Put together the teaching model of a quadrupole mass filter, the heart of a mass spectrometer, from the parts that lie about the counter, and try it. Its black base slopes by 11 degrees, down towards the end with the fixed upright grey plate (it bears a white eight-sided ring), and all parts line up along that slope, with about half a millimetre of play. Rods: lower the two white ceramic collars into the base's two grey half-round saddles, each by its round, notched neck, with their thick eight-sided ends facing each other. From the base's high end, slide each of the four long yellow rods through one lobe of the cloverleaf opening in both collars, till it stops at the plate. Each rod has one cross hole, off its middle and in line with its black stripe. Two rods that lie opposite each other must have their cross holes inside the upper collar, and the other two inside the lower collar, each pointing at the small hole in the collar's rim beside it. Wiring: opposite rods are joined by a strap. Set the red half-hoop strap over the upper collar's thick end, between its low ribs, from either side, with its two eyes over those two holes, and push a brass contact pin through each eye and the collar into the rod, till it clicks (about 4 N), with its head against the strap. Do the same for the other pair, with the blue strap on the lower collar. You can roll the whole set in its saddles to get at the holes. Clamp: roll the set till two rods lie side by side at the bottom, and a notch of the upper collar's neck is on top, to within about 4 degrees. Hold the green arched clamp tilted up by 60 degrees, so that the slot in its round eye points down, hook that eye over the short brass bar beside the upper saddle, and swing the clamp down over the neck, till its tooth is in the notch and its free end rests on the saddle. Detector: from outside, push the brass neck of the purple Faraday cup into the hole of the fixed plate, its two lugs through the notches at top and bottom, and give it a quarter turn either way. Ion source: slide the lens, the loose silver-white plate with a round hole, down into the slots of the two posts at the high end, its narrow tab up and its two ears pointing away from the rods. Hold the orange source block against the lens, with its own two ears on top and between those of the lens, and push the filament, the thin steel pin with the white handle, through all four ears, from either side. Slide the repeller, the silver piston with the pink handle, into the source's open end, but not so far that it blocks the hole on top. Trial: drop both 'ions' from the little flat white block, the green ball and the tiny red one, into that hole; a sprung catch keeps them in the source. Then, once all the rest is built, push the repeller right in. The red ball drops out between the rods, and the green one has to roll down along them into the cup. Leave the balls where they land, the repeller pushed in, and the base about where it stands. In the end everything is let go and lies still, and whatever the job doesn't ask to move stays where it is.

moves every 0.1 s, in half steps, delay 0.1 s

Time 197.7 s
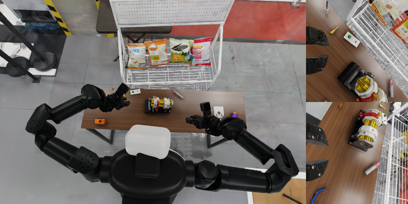C570 R557797332461582542589523538029e626704245 L456787358525589538570510430020e374710293

R545506499504496493500
R556512494504492491500
R574518490501492487500
R544510493500496492500
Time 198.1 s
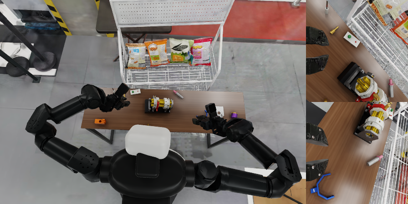C570 R569799331464583542589516544029e626702240 L456787358525589538570510430020e374710293

R543512497502496493500
R557518496504492491500
R574524492501494489500e497506474
R544512495500496494500e498508482
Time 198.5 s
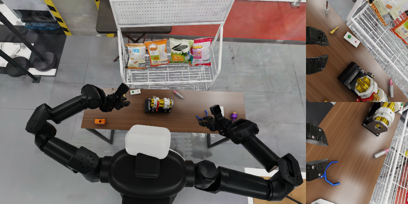C570 R579803329468585542587509548029e625701237 L456787358525589538570510430020e374710293

R542514502503498495500
R548522502505494495500
R557528496502496493500
R542522495500496494500
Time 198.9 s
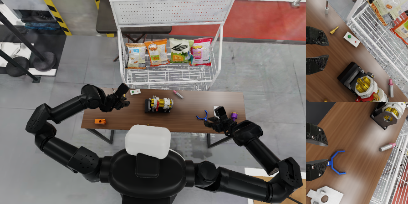C570 R589807329470586542586504552029e625702235 L456787358525589538570510430020e374710293

R526522504
R514524507
R508524506500498498500
R507518504
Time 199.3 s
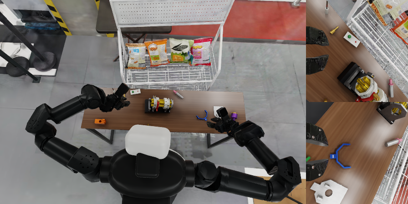C570 R594812330472586542585502553029e625703236 L456787358525589538570510430020e374710293

R506514507
R505512505501500498500
R505512505
R503512505
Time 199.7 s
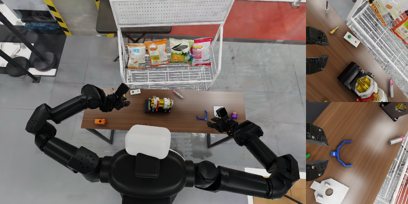C570 R595815331473587542585501553029e625704239 L456787358525589538570510430020e374710293

R505510505500498500500
R502506501
hold
hold
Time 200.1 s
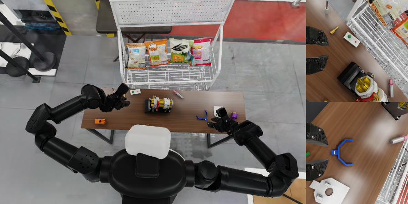C570 R596817331473587542584501554029e626705240 L456787358525589538570510430020e374710293

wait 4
R494514508
R491526515
R490528511
R496524507
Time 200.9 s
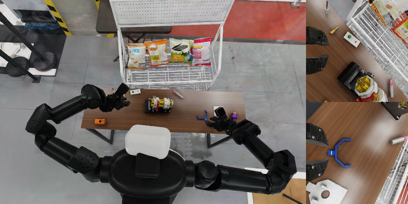C570 R594820333472586542584500554029e626706243 L456787358525589538570510430020e374710293

R495520505
R497516505
R499514504
R500510502
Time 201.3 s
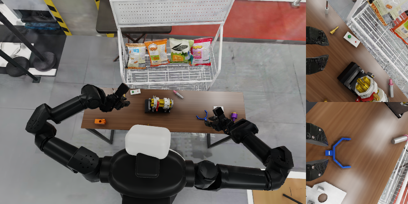C570 R593823335472586542584500554029e626707247 L456787358525589538570510430020e374710293

R499510502
R497512505
R497512505
R500508500500500498470
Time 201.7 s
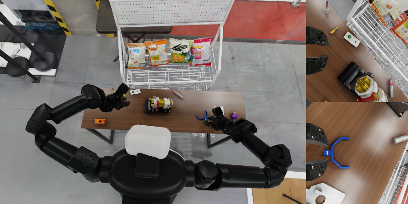C570 R593825336472586542584500554029e625708249 L456787358525589538570510430020e374710293

R502504500500500498470
R500502498500500500478
R500500498500500500487
R500500498500500500487
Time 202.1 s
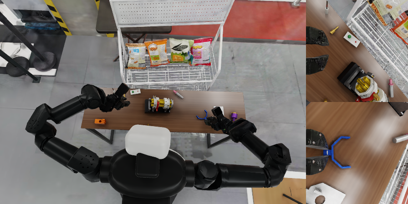C570 R593826336473587542584500554013e625708249 L456787358525589538570510430020e374710293

R500500498500500500487
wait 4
R498478500503496497490
R496454501509490494490
R484442510520484491490
R473446515526478489490
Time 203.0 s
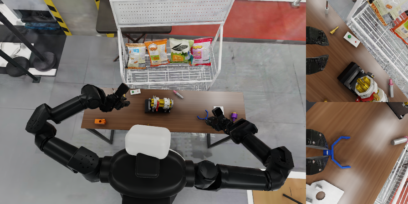C570 R594821336474586545581494558013e626706246 L456787358525589538570510430020e374710293

R466456513528476489490
R468462510528476487490
R468468506526478487490
R467470506526478487490
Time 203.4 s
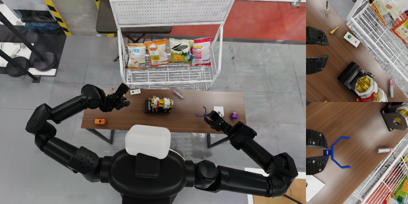C570 R589812339474578557569473567013e625705239 L456787358525589538570510430020e374710293

R468472506526476487490
R468474506526476487490
R471476507528478487490
R471476507528478487490
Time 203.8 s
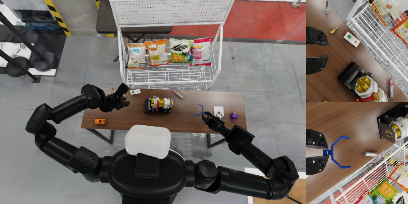C570 R583806341472568567553453570013e625704236 L456787358525589538570510430020e374710293

R472478505526476487490
R473478507526476487490
R480482509526478487490
R480484509526480487490
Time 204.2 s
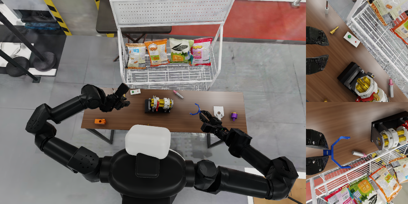C570 R577801343465557575535434567013e625704236 L456787358525589538570510430020e374710293

R482484509527480485490
R479484507527478485490
R480484509525478485490
R482484511525478485490
